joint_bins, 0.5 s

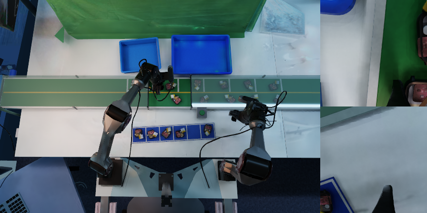R joints -17 83 -49 2 61 -1, 231 -362 94, -2 0 -100, -28 -96 0, 57. L joints -28 134 -114 -11 68 61, 424 34 44, 1 -21 -98, -100 -9 1, 39. Camera 13 2 1231, 24 3 -97, 2 -100 -2

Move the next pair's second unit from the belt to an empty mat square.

128 128 128 128 128 128 147 128 114 128 127 130 126 20
